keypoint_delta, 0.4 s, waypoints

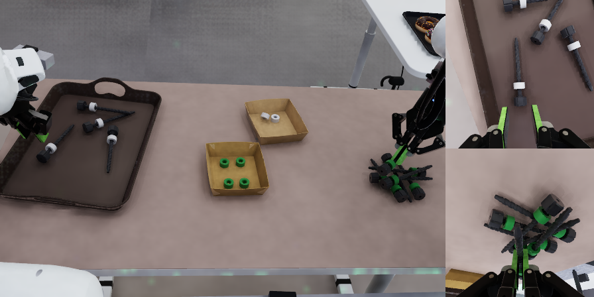R 447 646 708, -38 87 -31, 64 1 -77, 8. L -347 617 688, 9 94 33, 97 0 -26, 35. Camera 709, 5 67 74, 100 -8 0

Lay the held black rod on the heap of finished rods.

R508505499505499491495499504 L500500500496500501504500499
